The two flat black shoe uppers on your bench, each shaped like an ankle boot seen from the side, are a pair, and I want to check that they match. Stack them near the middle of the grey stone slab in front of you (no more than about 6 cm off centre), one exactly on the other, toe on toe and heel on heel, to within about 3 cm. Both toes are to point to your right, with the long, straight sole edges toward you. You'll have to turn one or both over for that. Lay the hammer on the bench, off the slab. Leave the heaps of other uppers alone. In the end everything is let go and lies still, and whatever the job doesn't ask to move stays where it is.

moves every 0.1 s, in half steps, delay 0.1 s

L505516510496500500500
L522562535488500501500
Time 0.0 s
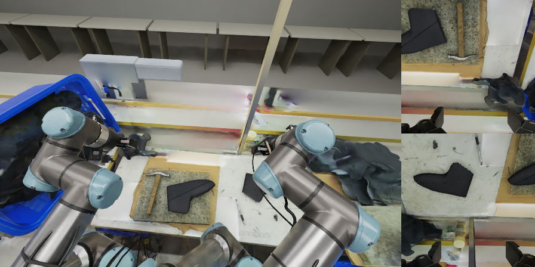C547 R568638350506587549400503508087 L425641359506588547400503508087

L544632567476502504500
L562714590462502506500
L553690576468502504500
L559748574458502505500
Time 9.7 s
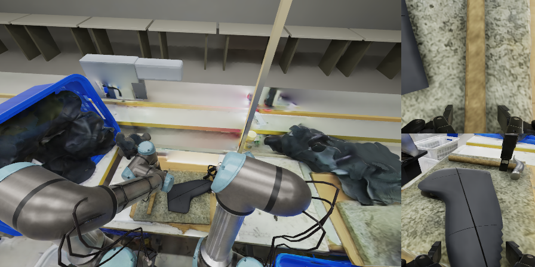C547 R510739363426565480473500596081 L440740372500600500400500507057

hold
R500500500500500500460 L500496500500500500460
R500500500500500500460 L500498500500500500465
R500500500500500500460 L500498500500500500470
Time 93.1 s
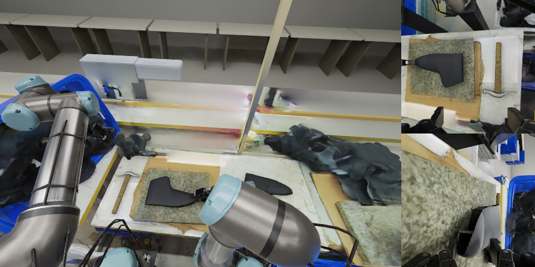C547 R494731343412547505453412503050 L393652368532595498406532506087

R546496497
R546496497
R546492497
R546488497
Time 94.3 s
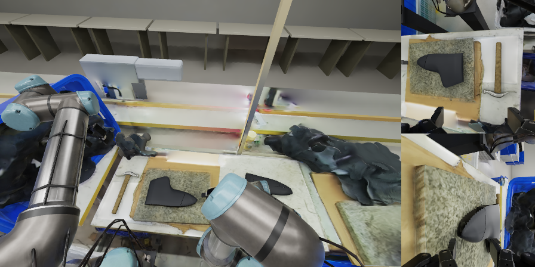C547 R509726342412547505453412503050 L393652368532595498406532506087

R532464498
R532462498
R524468500
R522466499
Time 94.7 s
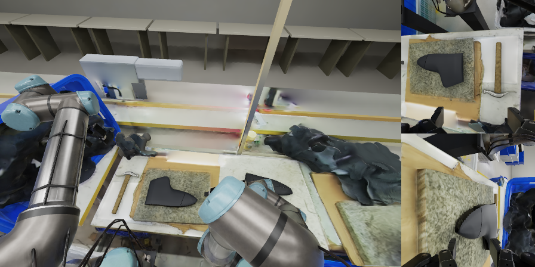C547 R512722342412547506453412503050 L393652368532595498406532506087

R522464499
R522460499
R522458499
R520462499
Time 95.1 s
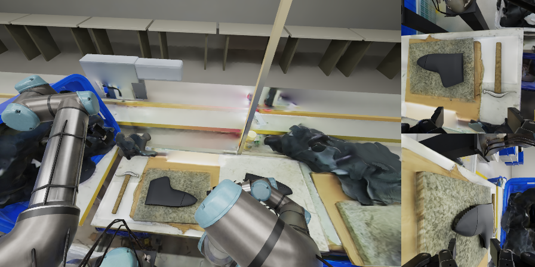C547 R515717341412547506453412503050 L393652368532595498406532506087

R516472499
R510482501
R506490500
R504494500
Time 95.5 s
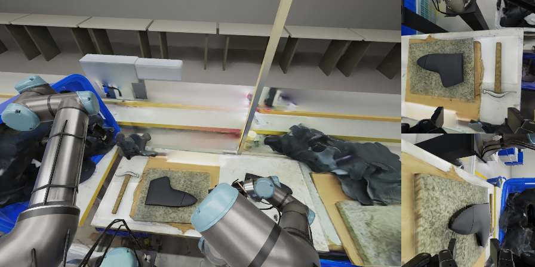C547 R516715341412547506453412503050 L393652368532595498406532506087

R502496500
hold
hold
hold
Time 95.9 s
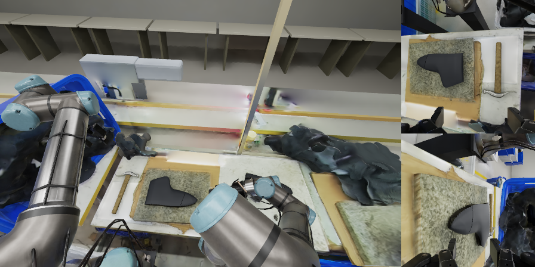C547 R517714341412547506453412503050 L393652368532595498406532506087

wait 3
R512500503496504500537
R524500504492510497537
R536500506490514495537
R542498507488516495537
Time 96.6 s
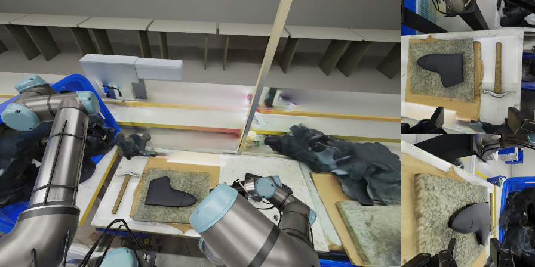C547 R518714342412548507453412505063 L393652368532595498406532506087

R542498507488516493525
R542498507488516493510
R544498507488516493500
R546498507486516493500
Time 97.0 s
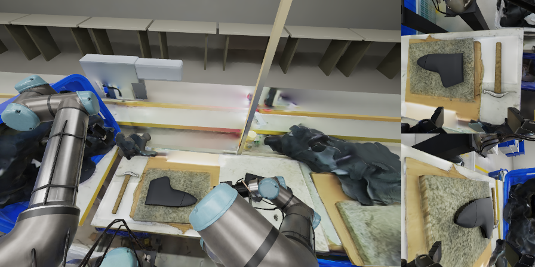C547 R523714342414550510451414513087 L393652368532595498406532506087

R548498509486518493500
R544498507488516495500
R544498509488516495500
R544498507488516495500
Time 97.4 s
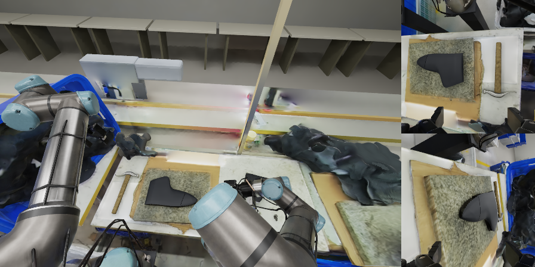C547 R529714343417553514450416522087 L393652368532595498406532506087

R546498507488518493500
R548498507486518493500
R544498507488516493500
R544498507488516493500
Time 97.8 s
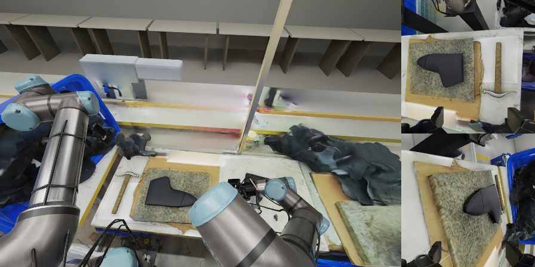C547 R534714344419556517450419529087 L393652368532595498406532506087

R546498509488516493500
R548498509486518493500
R550498509486518493500
R544498507488516495500
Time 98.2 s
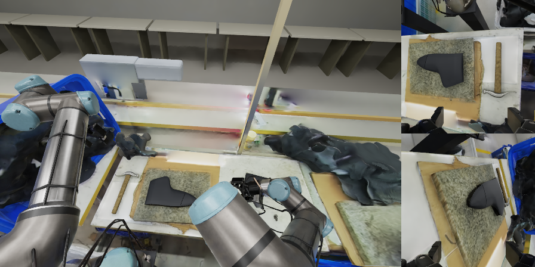C547 R540713345422559519450422536087 L393652368532595498406532506087

R544498507488516495500
R544498507488516495500
R546498507488518493500
R548496507486518493500
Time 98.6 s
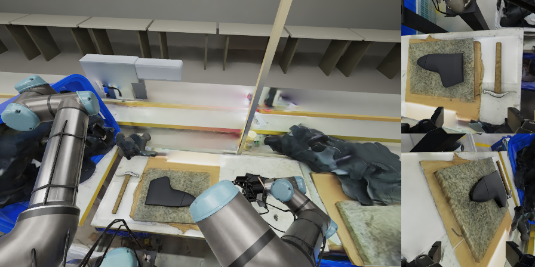C547 R545713346424562521451425544087 L393652368532595498406532506087

R544498507488516493500
R544498507488516493500
R546498507488516493500
R548498507486518493500
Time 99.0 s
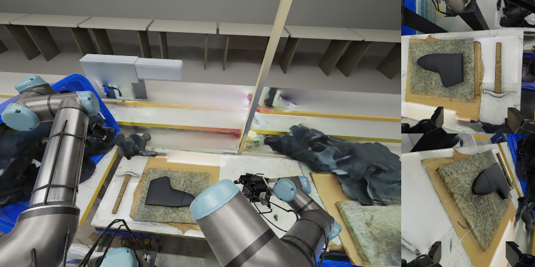C547 R550713347428565523452428551087 L393652368532595498406532506087

R548496507486518493500
R544498507488516495500
R544498507488516495500
R546498507488516495500
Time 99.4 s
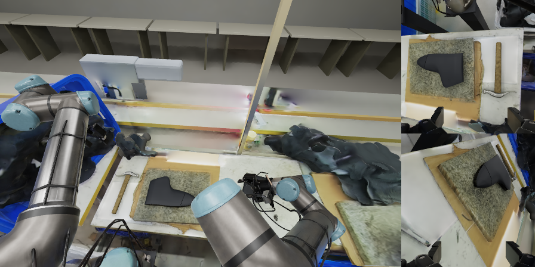C547 R556712348431568525454433558087 L393652368532595498406532506087

R548498507486518493500
R548498509486518493500
R544498507488516493500
R544498507488516495500
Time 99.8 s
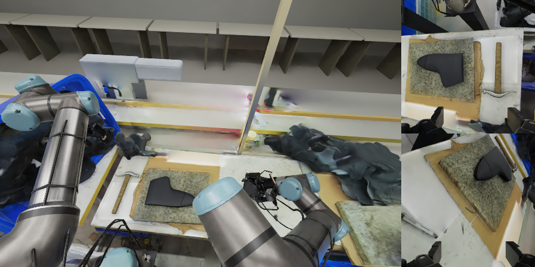C547 R561712349435571526456437564087 L393652368532595498406532506087

R544498507488518495500
R546498507488518495500
R548498507486518493500
R544500507488516493500
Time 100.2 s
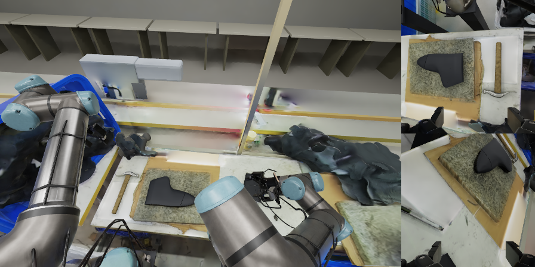C547 R567712349438574527460441570087 L393652368532595498406532506087

R544500507488516493500
R546500507488516493500
R548500507486518495500
R550498507486518495500
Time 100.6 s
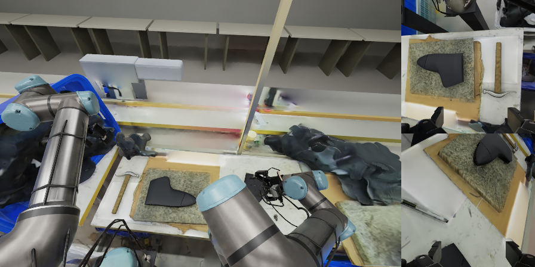C547 R573711350443578527464447576087 L393652368532595498406532506087

R550498507486520493500
R544498507488516495500
R544500507488516493500
R544500507488516495500
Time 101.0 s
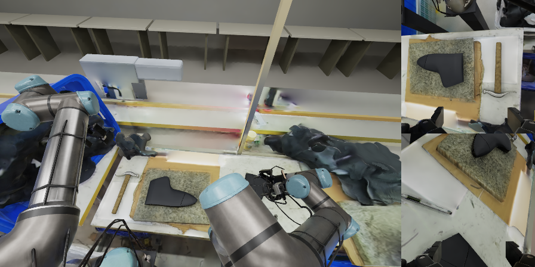C547 R578711351447580527468452582087 L393652368532595498406532506087

R546502509486518493500
R548502509486518493500
R550502509486518493500
R544502507488516495500
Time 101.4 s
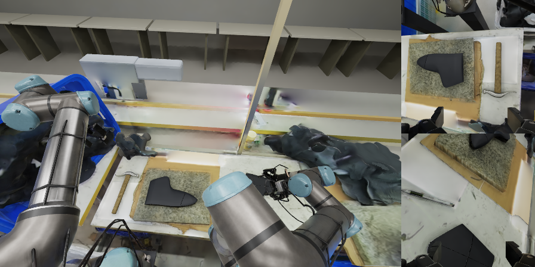C547 R583711352451583527473456586087 L393652368532595498406532506087

R544502507488516495500
R544504507488516495500
R546504507486518493500
R548506507486518493500
